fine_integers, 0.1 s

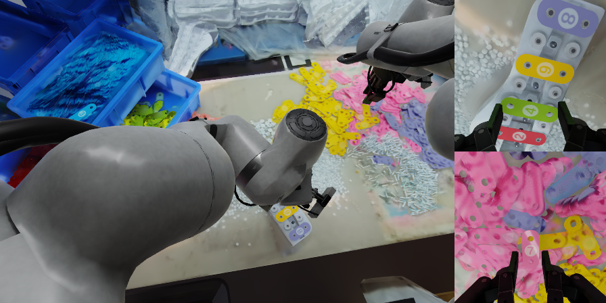R 645 -534 38, 0 1 -100, -92 40 0, 35. L 373 -169 44, -2 0 -100, -68 74 1, 73. Camera 154 -2 790, 44 -7 -90, -16 -99 0
64545,-53399,3803,-17217,26237,75,3521,37301,-16887,4416,11329,-29073,-100,7338

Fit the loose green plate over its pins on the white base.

64333,-53378,3822,-17237,26217,44,3543,37307,-16884,4416,11324,-29071,-99,3290
